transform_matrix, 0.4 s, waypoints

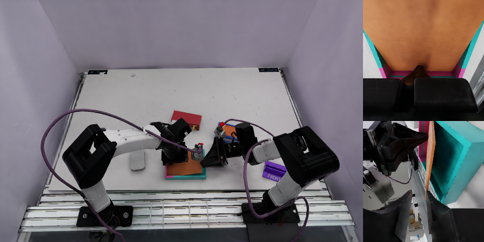R 178 -70 75, 2 95 -30, 4 -30 -95, 24. L 202 60 27, 1 -24 -97, -100 0 -1, 0. Camera -172 7 881, 56 1 -83, -2 -100 -2
right matrix: 0.999 0.043 0.016 0.178 -0.002 -0.303 0.953 -0.070 0.045 -0.952 -0.303 0.075; gripper: 0.024
left matrix: -0.007 -1.000 0.008 0.202 -0.970 0.004 -0.241 0.060 0.241 -0.010 -0.970 0.027; gripper: 0.000

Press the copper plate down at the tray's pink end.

right matrix: 1.000 0.000 0.023 0.170 -0.021 -0.343 0.939 -0.059 0.008 -0.939 -0.343 0.057
left matrix: -0.008 -1.000 -0.004 0.200 -0.969 0.009 -0.249 0.058 0.249 0.002 -0.969 0.025
